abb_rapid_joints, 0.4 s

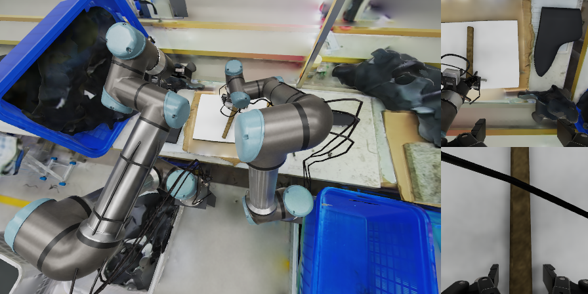R joints 109 -69 109 -129 -90 31, 480 71 48, -1 -1 -100, 21 98 -1, 59. L joints 71 -126 112 -102 -83 -16, 372 279 412, 45 -1 -89, 2 100 0, 88. Camera -93 -3 981, 33 12 -94, 14 -99 -8
T_ROB_R: MoveAbsJ [108.8,-68.8,108.6,-129.1,-90.1,30.8], vmax, fine, tool0;
T_ROB_R: g_MoveTo 58.7;
T_ROB_L: MoveAbsJ [71.4,-125.9,112.1,-101.8,-82.6,-15.8], vmax, fine, tool0;
T_ROB_L: g_MoveTo 87.6;

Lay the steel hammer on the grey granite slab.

T_ROB_R: MoveAbsJ [108.8,-69.0,108.0,-128.3,-90.1,30.9], vmax, fine, tool0;
T_ROB_R: g_MoveTo 59.3;
